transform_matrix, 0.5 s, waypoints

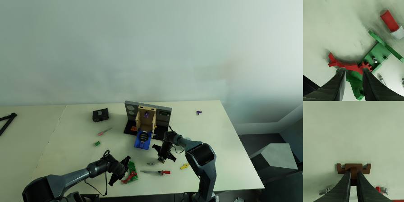R 232 -125 24, -27 20 -94, -59 -81 -1, 8. L 149 104 69, 3 -16 -99, 81 -57 12, 25. Camera -54 -41 936, 66 -3 -75, -3 -100 1
right matrix: 0.764 -0.586 -0.270 0.232 -0.550 -0.810 0.204 -0.125 -0.338 -0.008 -0.941 0.024; gripper: 0.008
left matrix: 0.585 0.810 0.034 0.149 0.803 -0.573 -0.164 0.104 -0.114 0.123 -0.986 0.069; gripper: 0.025

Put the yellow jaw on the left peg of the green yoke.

right matrix: 0.767 -0.580 -0.273 0.230 -0.544 -0.814 0.202 -0.125 -0.339 -0.006 -0.941 0.068; gripper: 0.000
left matrix: 0.202 0.971 0.126 0.151 0.950 -0.163 -0.267 0.146 -0.239 0.174 -0.955 0.072
